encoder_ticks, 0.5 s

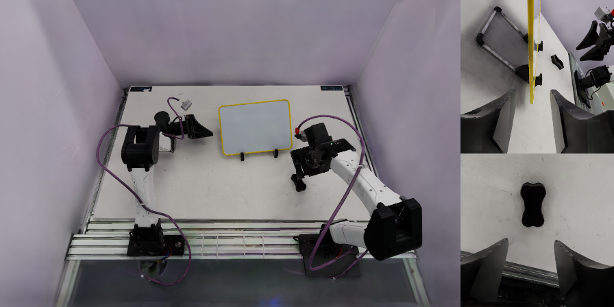R joints 16 71 53 -51 0 0, 231 -239 108, 34 10 -94, 27 -96 0, 56. L joints -1 135 69 68 79 -54, 436 123 90, 17 -98 1, -62 -10 78, 40. Camera -185 23 952, 51 1 -86, 0 -100 -2
2225,2859,2647,1470,2043,2047,56,2034,3580,2828,2827,2945,1436,40

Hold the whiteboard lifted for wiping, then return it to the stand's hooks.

done
